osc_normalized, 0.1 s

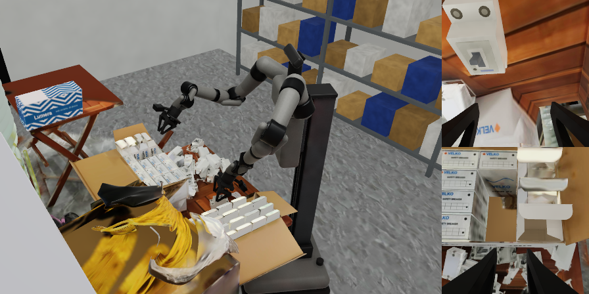R 579 -88 301, 61 32 -73, 47 -88 0, 30. L 337 167 101, 50 4 -87, -7 100 0, 68. Camera 453 1586 1339, -8 -82 -56, -100 9 0

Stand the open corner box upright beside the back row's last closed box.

[0.045, 0.012, -0.044, -0.001, -0.004, 0.003, 0.34, -0.044, -0.034, -0.008, 0.003, 0.000, 0.008, -0.55]
